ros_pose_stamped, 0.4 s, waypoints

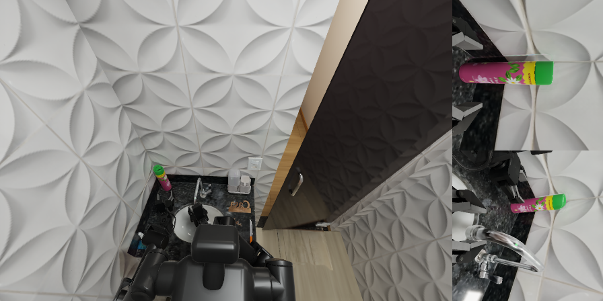R 358 168 183, 75 51 -42, 56 -83 0, 41. L 454 379 136, 93 34 -13, 34 -94 1, 78. Camera -55 -49 1187, 65 4 -76, 6 -100 -1
right_pose: {position: {x: 0.3578, y: 0.1677, z: 0.1829}, orientation: {x: -0.806, y: -0.246, z: -0.514, w: 0.159}}
right_gripper: {position: 0.0411}
left_pose: {position: {x: 0.4541, y: 0.3790, z: 0.1360}, orientation: {x: -0.742, y: -0.132, z: -0.648, w: 0.112}}
left_gripper: {position: 0.0779}

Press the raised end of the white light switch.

right_pose: {position: {x: 0.3319, y: 0.1378, z: 0.2017}, orientation: {x: -0.806, y: -0.246, z: -0.513, w: 0.162}}
right_gripper: {position: 0.0524}
left_pose: {position: {x: 0.4541, y: 0.3789, z: 0.1360}, orientation: {x: -0.741, y: -0.132, z: -0.648, w: 0.113}}
left_gripper: {position: 0.0788}
